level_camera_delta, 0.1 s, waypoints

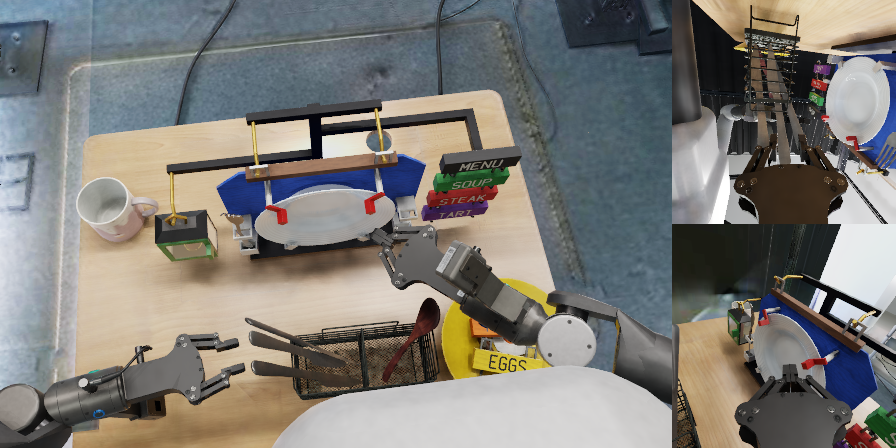R 55 688 249, -80 17 58, 53 -26 81, 0. L -136 753 101, 95 13 29, -30 10 95, 27. Camera 912, 0 93 36, 100 0 0

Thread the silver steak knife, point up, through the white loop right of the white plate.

R500500500500500500500 L504490486500513497501
